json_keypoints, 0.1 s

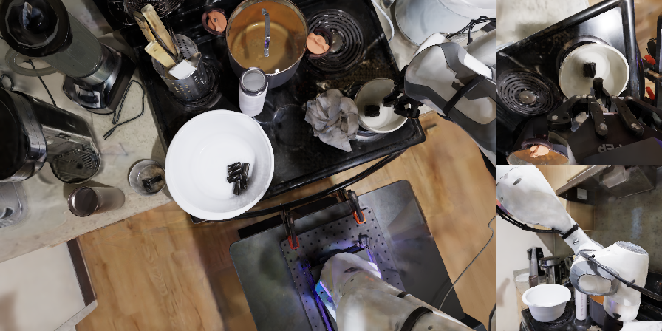R 419 -262 141, 6 19 -98, -92 38 1, 15. Camera 351 167 916, 6 -3 -100, -37 -93 0
{"arm": {"points": [411.1, -285.2, 258.9, 435.0, -269.1, 141.1, 402.6, -255.6, 141.6]}}

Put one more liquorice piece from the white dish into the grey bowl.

{"arm": {"points": [418.1, -290.9, 257.9, 434.8, -275.6, 139.6, 415.9, -267.9, 139.7]}}
